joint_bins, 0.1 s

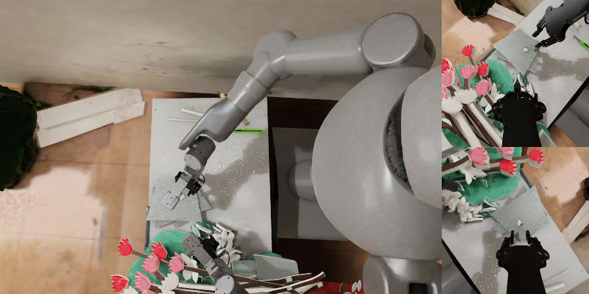R joints 49 9 -81 -59 44 44 10, 466 60 112, 24 39 -89, 86 -51 0, 33. L joints 2 43 19 -98 -10 42 -36, 404 225 151, 41 -40 -82, -70 -71 -1, 0. Camera 343 85 1283, 1 -15 -99, -100 -5 0

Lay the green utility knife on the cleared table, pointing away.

126 128 130 127 129 129 126 119 128 128 128 128 128 128 128 0
